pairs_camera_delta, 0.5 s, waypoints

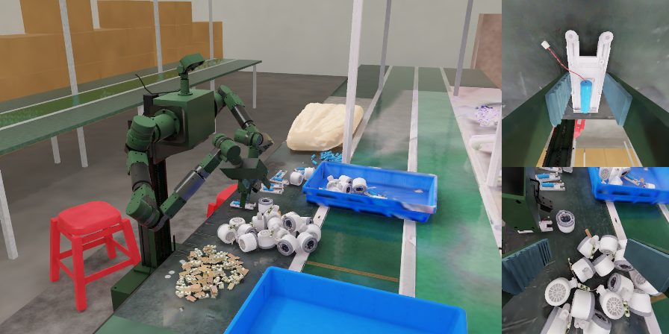R 24 67 1656, 44 54 72, 85 1 -53, 86. L -28 152 1886, -17 91 38, -32 32 -89, 38. Camera 814, 0 -94 -34

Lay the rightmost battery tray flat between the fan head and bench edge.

R: position x=-1 y=+4 z=+3 rotation rx=-0.9 ry=-0.1 rz=-0.4 | L: position x=+3 y=+6 z=+0 rotation rx=+0.0 ry=-0.2 rz=-0.2 grip=-38
